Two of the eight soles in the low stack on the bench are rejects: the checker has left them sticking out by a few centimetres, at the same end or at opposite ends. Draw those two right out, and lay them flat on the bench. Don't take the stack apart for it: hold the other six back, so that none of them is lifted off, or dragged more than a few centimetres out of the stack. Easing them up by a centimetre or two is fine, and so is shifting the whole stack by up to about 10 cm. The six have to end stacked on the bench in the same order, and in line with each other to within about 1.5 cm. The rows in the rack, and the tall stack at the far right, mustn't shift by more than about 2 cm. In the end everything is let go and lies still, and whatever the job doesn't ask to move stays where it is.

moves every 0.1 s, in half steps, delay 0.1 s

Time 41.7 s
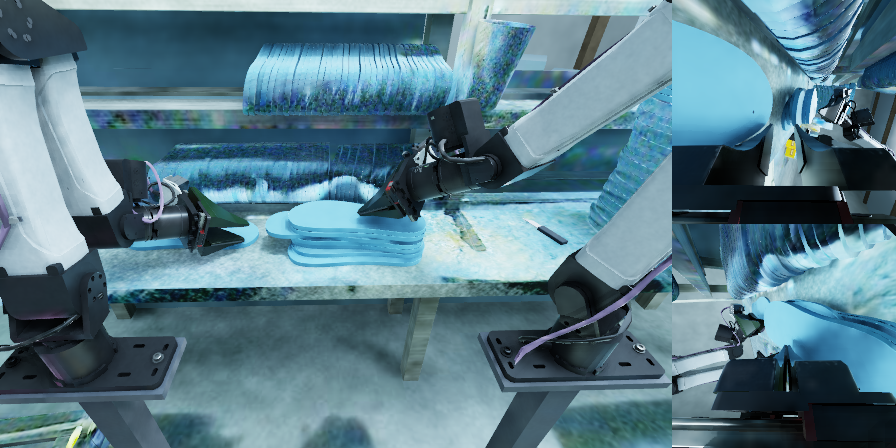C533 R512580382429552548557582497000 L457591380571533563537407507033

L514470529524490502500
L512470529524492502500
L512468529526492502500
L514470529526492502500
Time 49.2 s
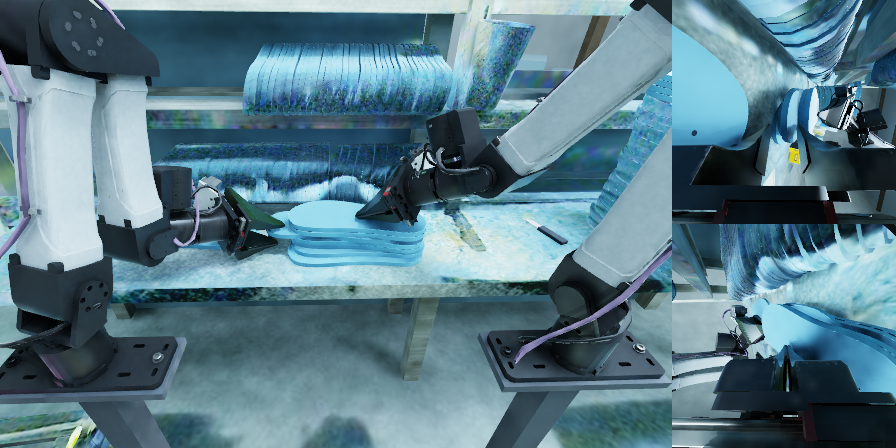C533 R511582383428549549556583499000 L473592382569530566539408501038

R513514487 L496460522510494495487
R517510485 L495454518506494494500
R523502484 L497436516505496490495
R527498482 L499426514503496488500
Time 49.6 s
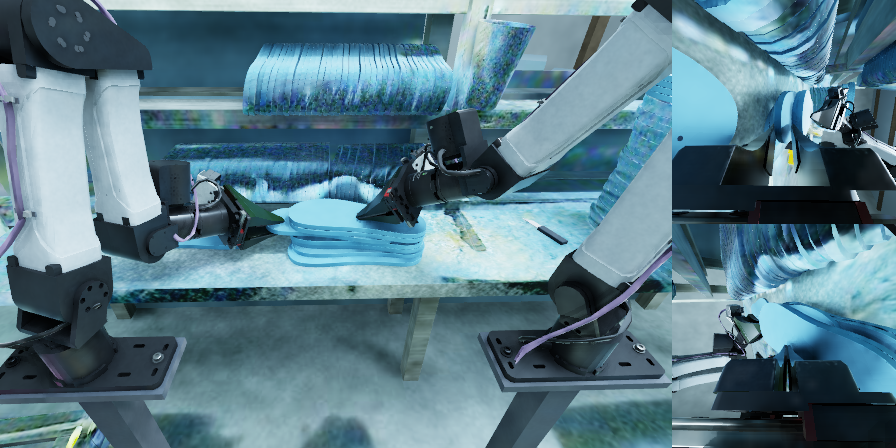C533 R511582382428549549556583499000 L473588383569526567537407499023

R525500482496498496500 L499430512501496486495
R525506482494498494500 L503436510499498486500
R521512482492498495500 L503460510495498488481
R519514480492496495500 L503470512495500490483
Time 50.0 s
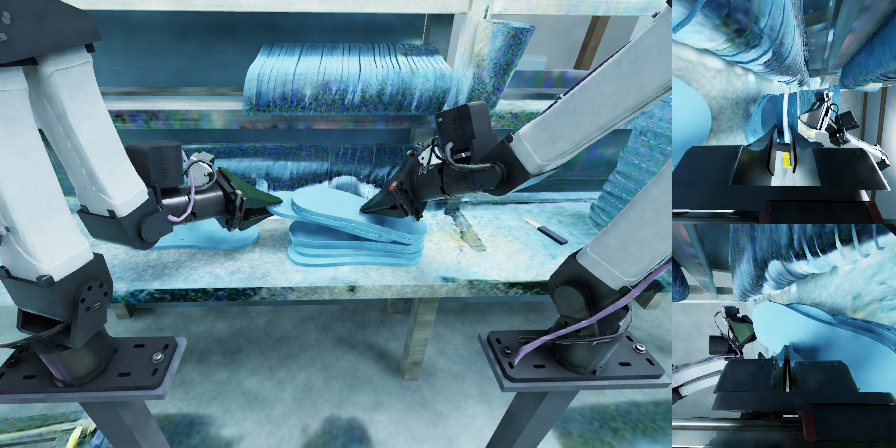C533 R513579382428547551555584500000 L473578383570521569531405498015

R515514483492496495500 L501478514500500494490
R515516483492496495500 L499486512502500498491
R511518483492496495500 L493486511504500500492
R511518483494494494500 L487484509504500500492
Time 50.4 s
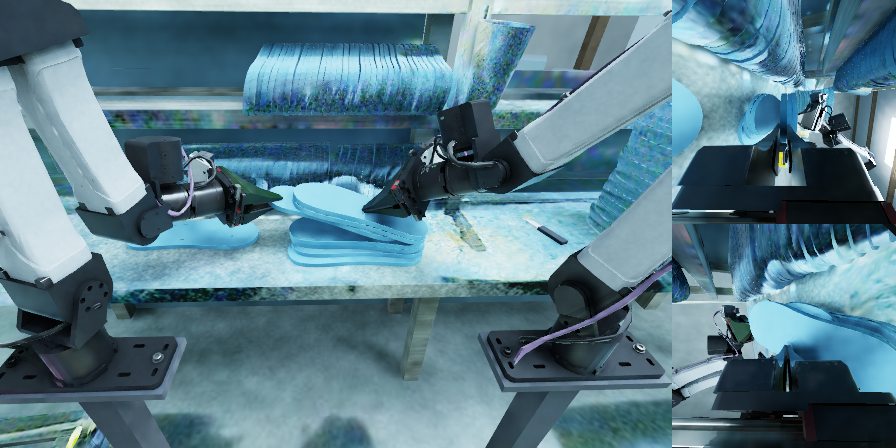C533 R514578382429548551555583499000 L474576384570520568527404501009

R509522485494494494500 L469482511
R509524485494496494500 L457480509506500502492
R509526483494496496500 L440480507508502501492
R507526483494496496500 L434478499508506501492
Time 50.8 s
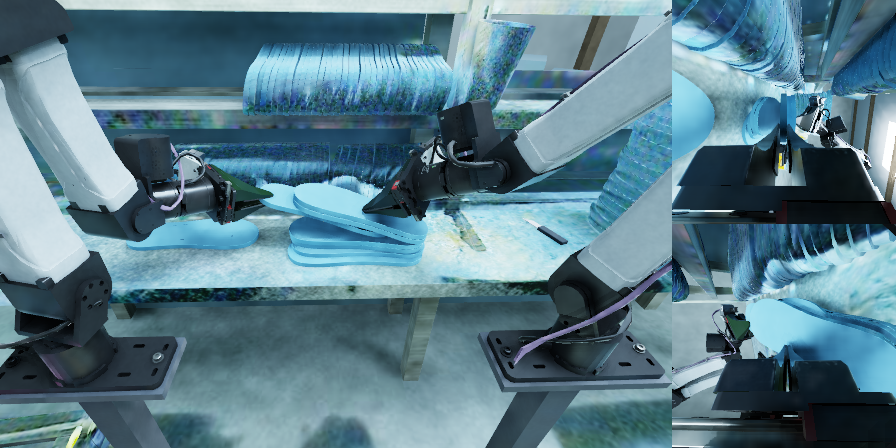C533 R514578382429548551555583499000 L468575385568521570526404503009

R507528483494496496500 L429476492508510501492
R505526486494496496500 L433474485508514499492
R503526488494496496500 L434472483508516499492
R503526488496496496500 L433474485506518500492
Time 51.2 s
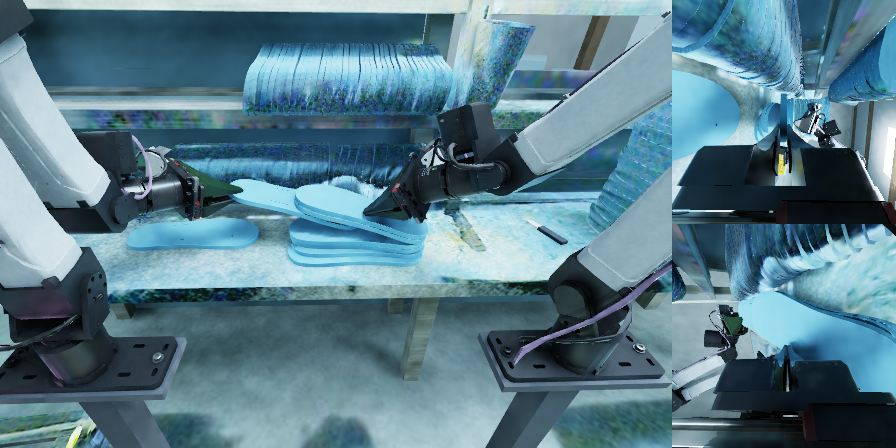C533 R514580381429549550556583498000 L454574386565521574526404504009

R503528488 L431472487508518499492
R501528488 L429476488508520501492
R501532488 L428482484508520499492
R499530488 L428484482506520498492
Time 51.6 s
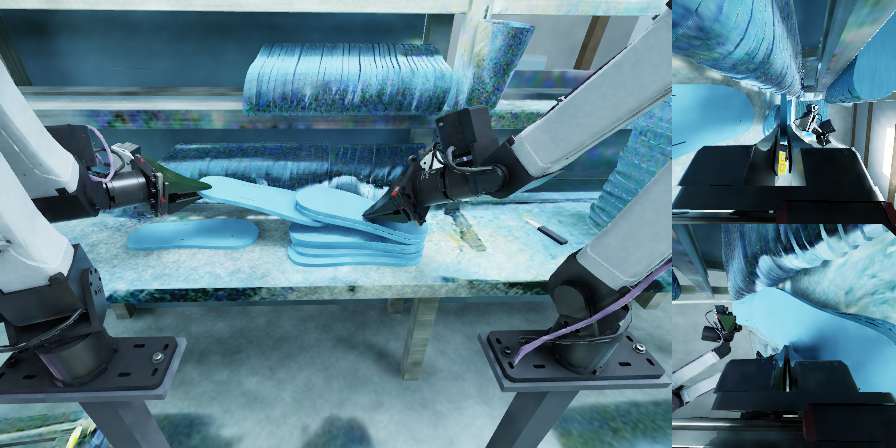C533 R514581381429550550556583498000 L439572387564520574527404503009

R499530488 L430490479504518496492
R501530488 L432494479502518494492
R503526490 L462494479501516492492
R501528492 L472494478499516490492
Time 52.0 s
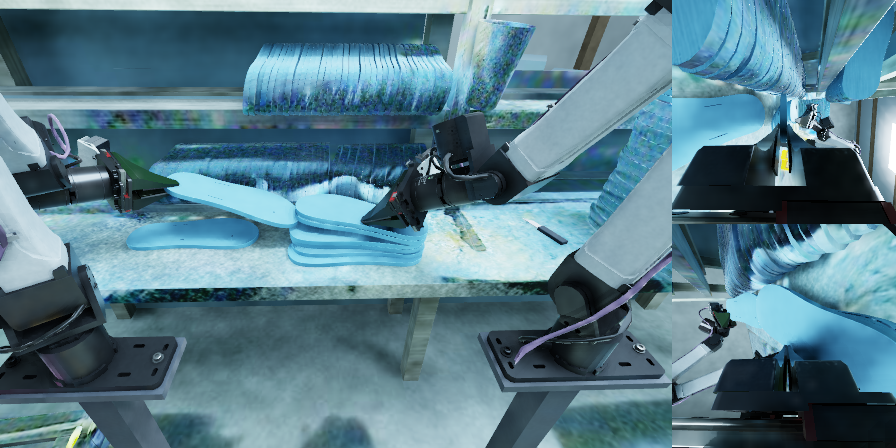C533 R513583380428550549556583498000 L425572387565521573530405500009

R499532492 L476494478501514490492
R501532490 L479490484501510490492
R503526492 L486486481503508488492
R505518492 L494484480503508486492
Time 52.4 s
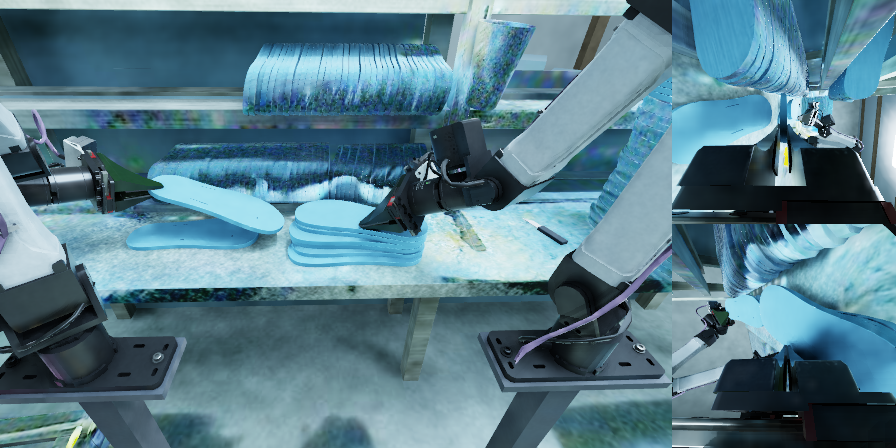C533 R513585380428549549556583499000 L419573387566523571533405500009

R505510492 L495480486503508486492
R507502491 L497478490503506486492
R507496491 L503476490503506486492
R507490489 L505476492503504484492
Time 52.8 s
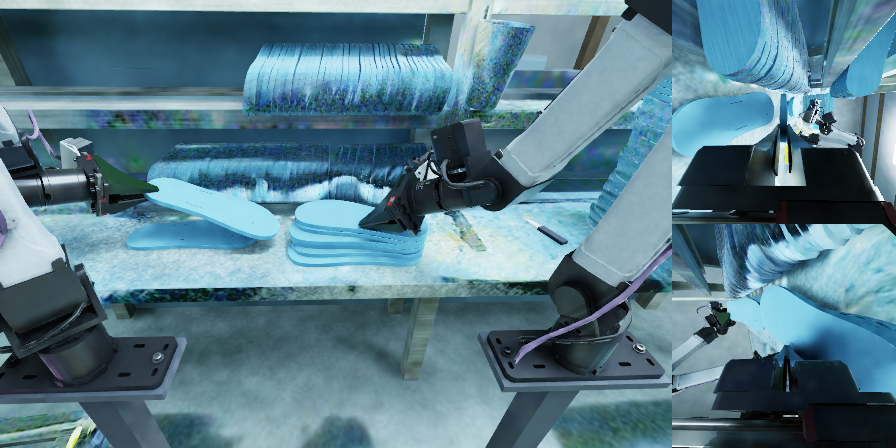C533 R513585380428549549556583499000 L417574386568524569533406500009

R505488492 L502476494505502484492
R506490494494500496500 L502476496505502484492
R504490496494500496500 L502476496505502484492
R502490498 L502476496503502484492
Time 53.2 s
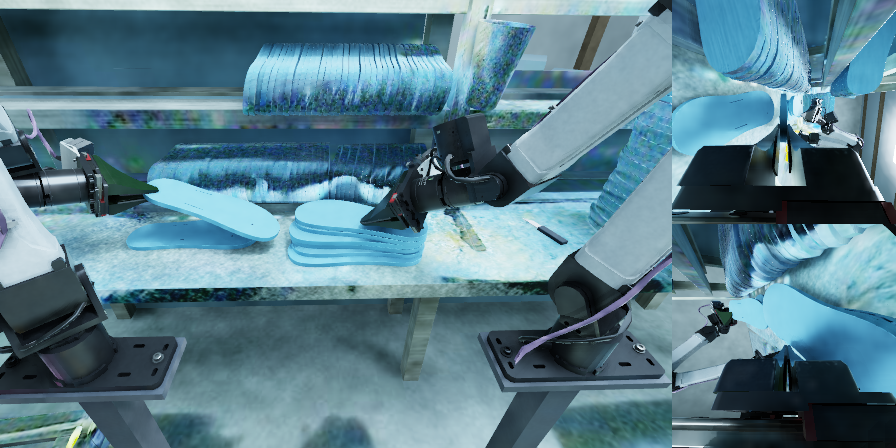C533 R513583379428549549556583499000 L417574385568524569534406500009

R502492500 L502476496503502484492
R502496500 L502474498503502484492
L500474498505502484492
R500496500 L500474498505502484492
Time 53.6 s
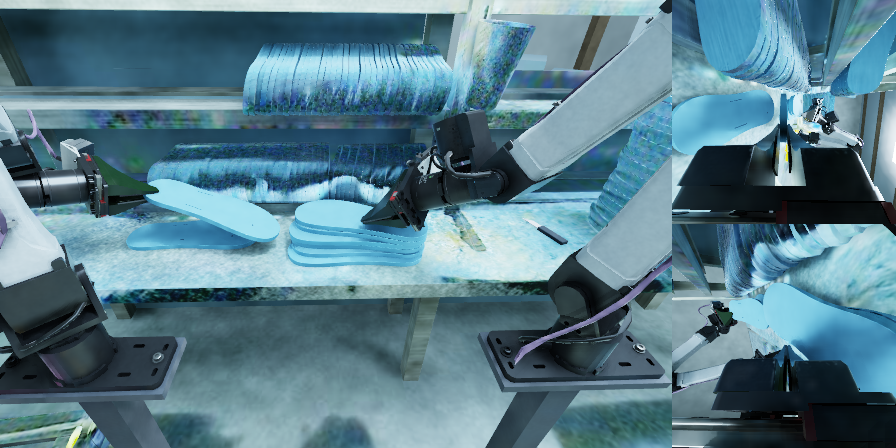C533 R513582379428550548557582498000 L418574385568524569533406500009

R500494502 L502474498505502484492
R500494502 L502474498505502484492
R500496502 L502474498505500484492
R500496502 L502474498505500484492
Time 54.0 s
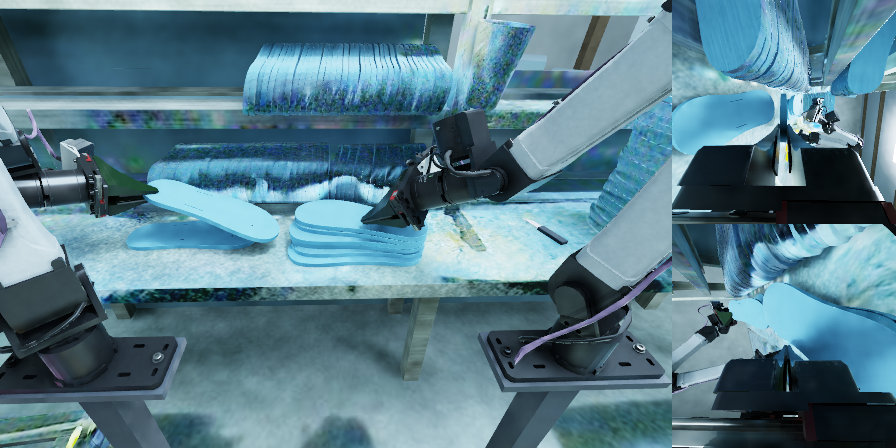C533 R513582379429551548557582498000 L417574385568524569534406500009

R500496502 L502474498503502484492
R500496502 L502474498505502484492
R500496502 L502474498505502484492
R500496502 L502474498505500484492
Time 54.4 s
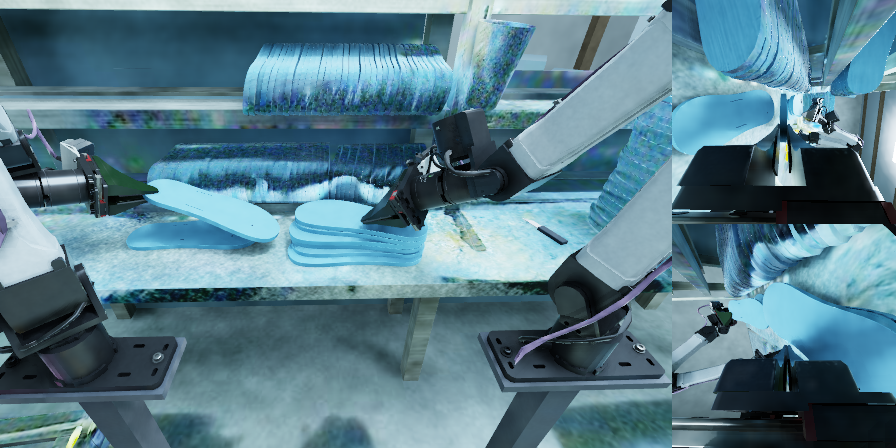C533 R513582379429551548557582497000 L417574385569524569534406500009

L502474498505500484492
L502474498505500484492
L502474498505502484492
L502474498505502484492
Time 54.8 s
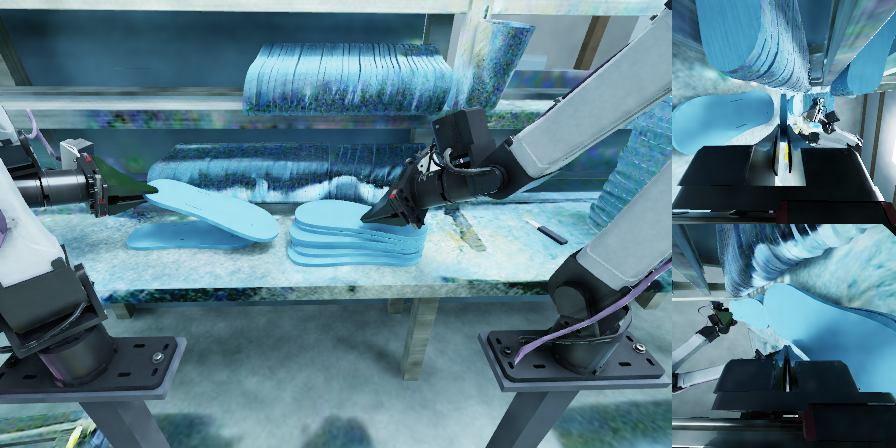C533 R513582379429551548557582497000 L417574385569524569533406500009

L502474498505502484492
L502474498505500484492
L502474498505500484492
L502474498505500484492
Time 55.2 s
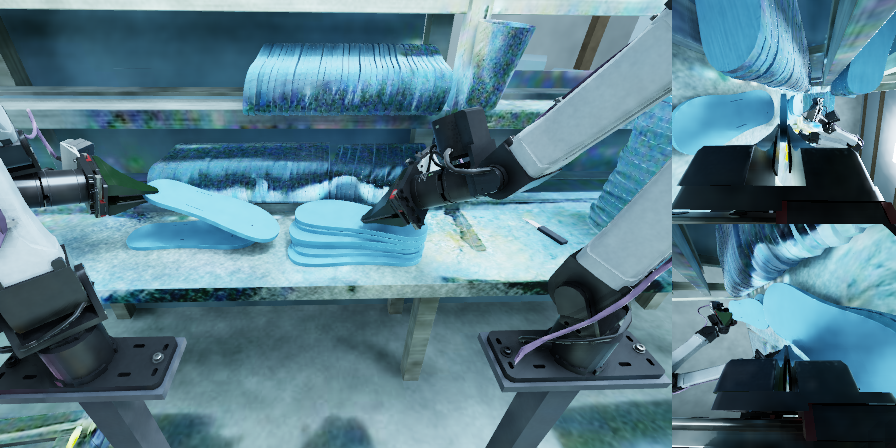C533 R513582379429551548557582497000 L417574385569524569533406500009

L502474498505502484492
L502474498505502484492
L502474498505502484492
L502474498505502484492
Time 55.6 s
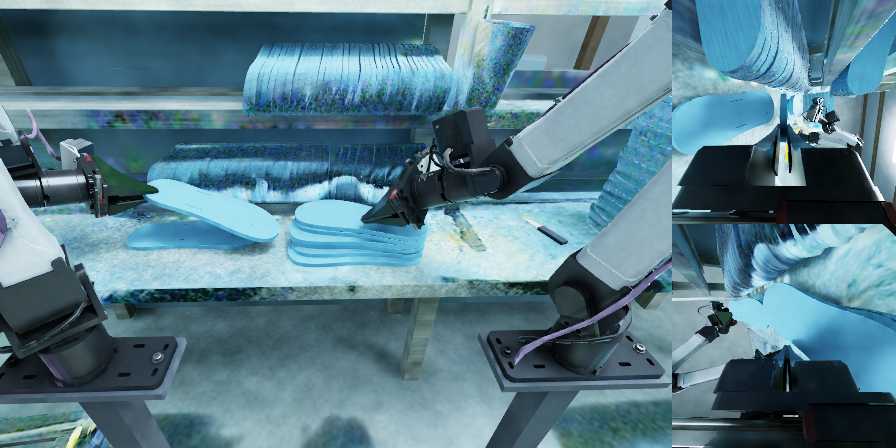C533 R513582379429551548557582497000 L417574385569524569533406500009

L502474498505500484492
R508496495508492495500 L497474484505498484492
R515492491513484489500 L492474471505494484492
R529486482519474482500 L488476449505492484492
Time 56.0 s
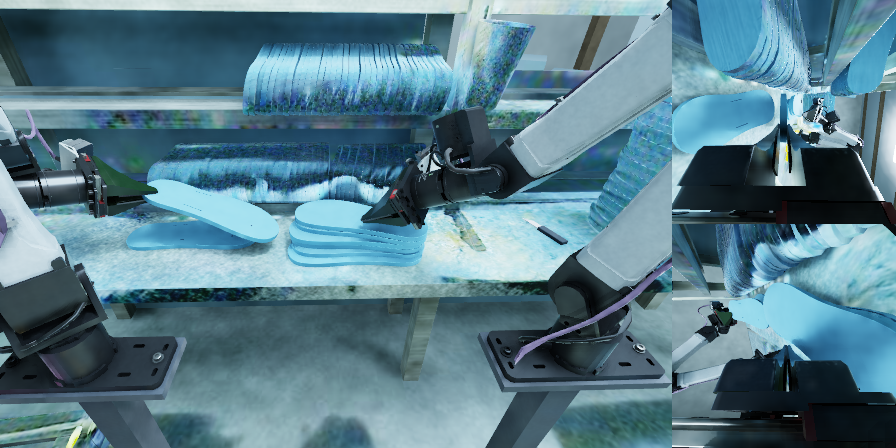C533 R514581379429551548558582499000 L417574384568524569534406500009

R538486477522466478500 L487478435505492482492
R548492468522460474500 L488480421505492482492
R551500460522454472500 L491480414505490482492
R555506456520452470514 L495480408505488482492
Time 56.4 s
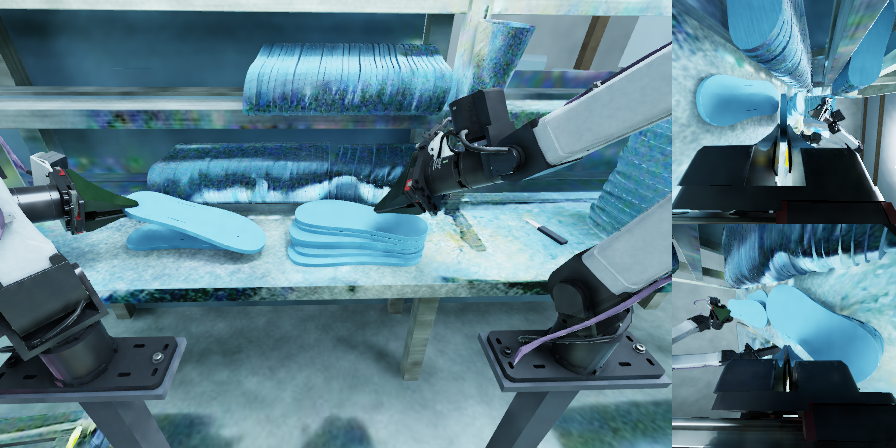C533 R520576379428551547564575516000 L411577375564523574533406501009

R554508454520450468508 L495482408503490486492
R537512457512460477506 L505480435501496486492
R537514459512460479519 L509484435501498486492
R543516460512458477521 L508492429499498482492
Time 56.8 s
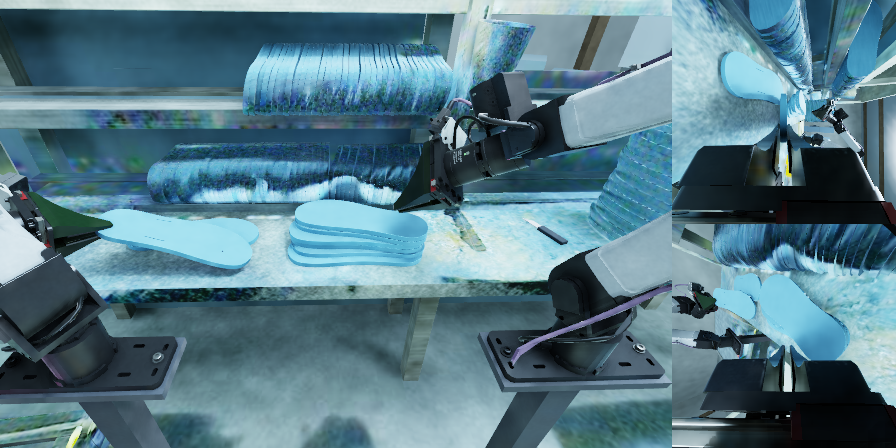C533 R527574376427555541568564536012 L407579363557522579534406501009

R535512467511466483513 L507492439496496478492
R538510471515462483522 L517510459497500482505
R544516468517456481522 L526528480499506490500
R550526476520454476535 L527552492498508494514
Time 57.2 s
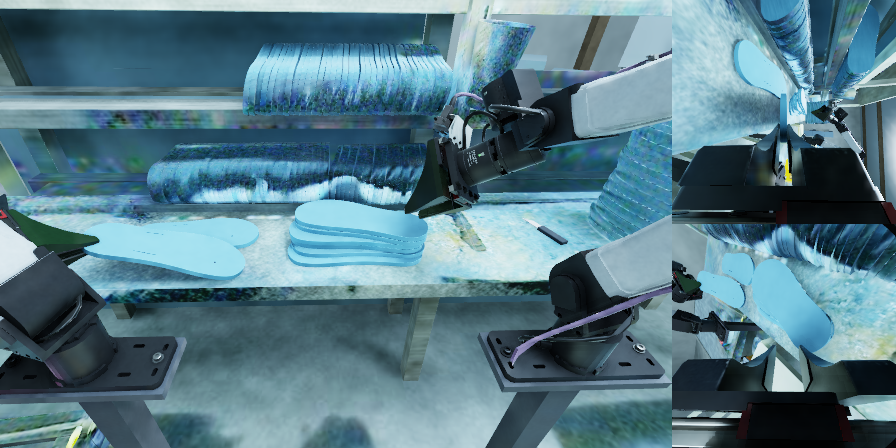C533 R534575375428559536569553550043 L405582356554520582532405503009

R548536478522450476523 L520570500498506502500
R537554481520448474528 L513570507498504506500
R527564486518448474516 L513558511496502500490
R513566491520448476509 L515534507496500494507
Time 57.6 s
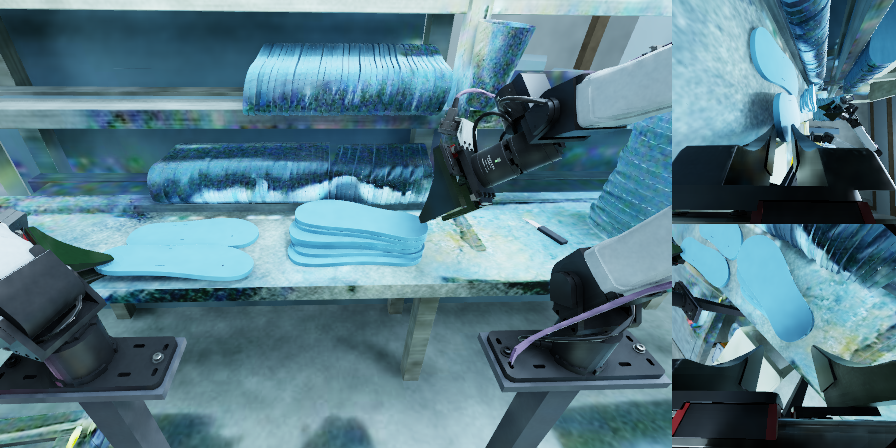C533 R542579375431565531564536568082 L406593356555523580537407501021

R508562499522450478500 L516514505495498490510
R504548500517464485500 L514502503497498490509
R500544504517468485500 L514500501499500492500
R496542504517470487500 L514500499500502494500
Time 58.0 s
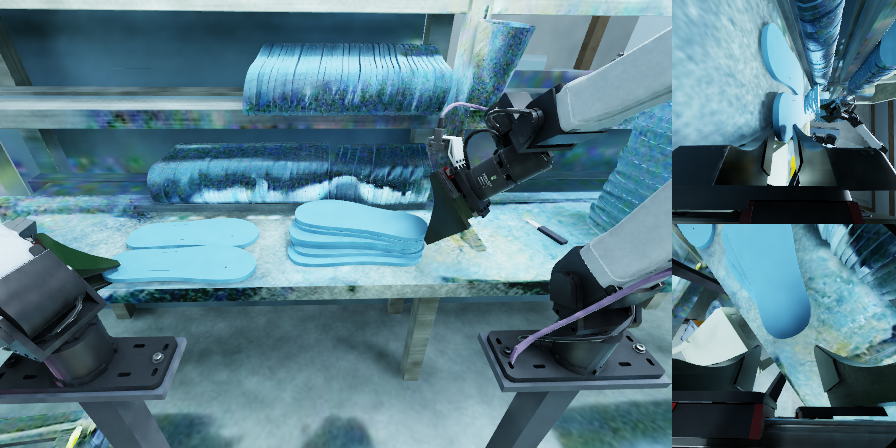C533 R544586376432570524553523582086 L407596357555524580536407504028

R494546502515470485500 L514500499
R496538498509478489500 L514500499
R496536496509480489500 L514500499
R496536494507482489500 L514500499
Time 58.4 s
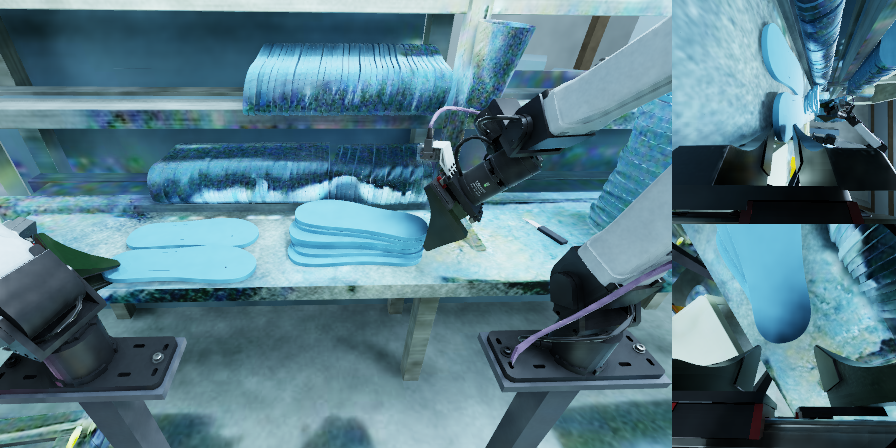C533 R544590378434572523544513589086 L407596357555524580536407504028

R495540492507480489500 L512500499
R497540490505482490500 L508500499
R497540488505480488500 L506500498
R497542486507478485500 L506500498
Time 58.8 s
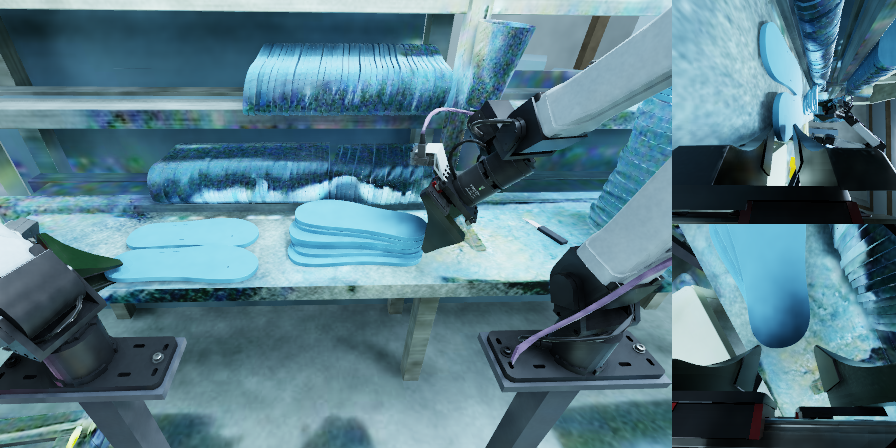C533 R543591380436573523538504592086 L408596358555523580535406503028

R499538482503482488500 L506500498
R501534482499488492500 L506500498
R502530480496492494500 L506500498
R502530478492494497500 L506500496
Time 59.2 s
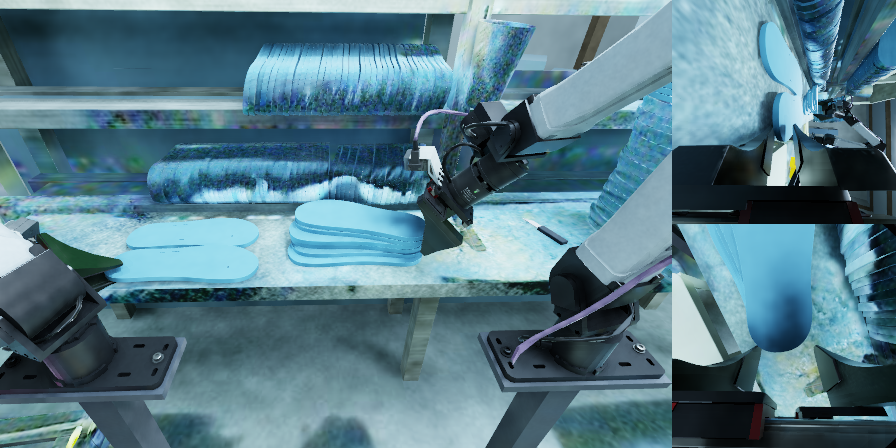C533 R542593381438575523532498595086 L408596358555523580535406503028

R502530476492494497500 L506500496
R502530476492494497500 L506500496
R502530476492494497500 L506500496
R502530476490494499500 L506500496
